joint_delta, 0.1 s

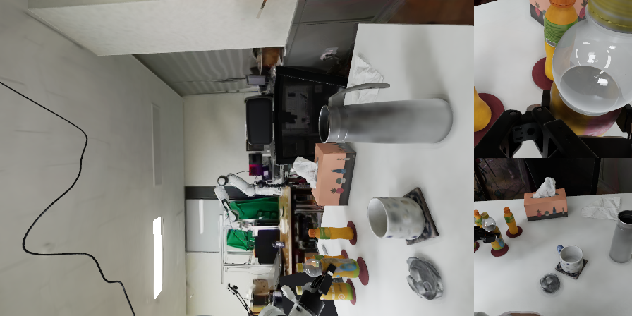R joints 22 40 12 -118 -103 127 -29, 579 221 114, 72 -38 -57, -48 -88 -1, 61. Camera 102 -614 386, 81 58 7, 5 6 -100

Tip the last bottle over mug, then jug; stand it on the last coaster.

R501500501493505498494460
